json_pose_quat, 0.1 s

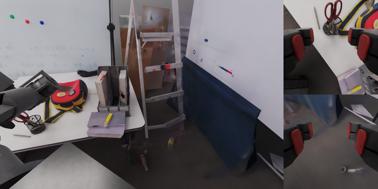R 713 -413 -215, 76 -1 -65, -1 -100 0, 106. L 241 888 210, 26 32 -91, 94 15 32, 106. Base. Head 31 35. Camera 123 27 731, 70 42 -57, 51 -86 0
{"right": {"position": [0.713, -0.413, -0.215], "rotation": [0.003, 0.907, -0.005, 0.420], "gripper": 0.106}, "left": {"position": [0.241, 0.888, 0.210], "rotation": [0.002, -0.616, -0.760, -0.209], "gripper": 0.106}, "base": [0.000, 0.000, 0.000], "head": [0.542, 0.617]}

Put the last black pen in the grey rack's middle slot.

{"base": [-0.004, -0.006, -0.015], "head": [0.540, 0.618]}
